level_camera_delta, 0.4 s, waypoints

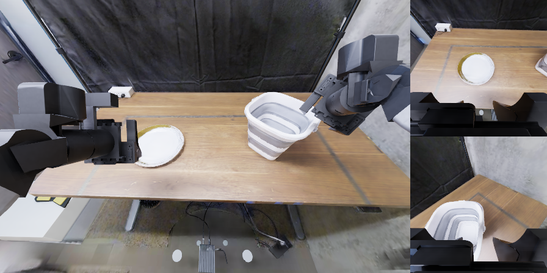R 331 291 333, 46 60 65, 72 18 -67, 74. L -226 331 241, 1 69 72, 100 -1 -1, 74. Camera 544, -1 73 68, 100 2 0

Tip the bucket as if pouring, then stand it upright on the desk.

R501516506497506500500
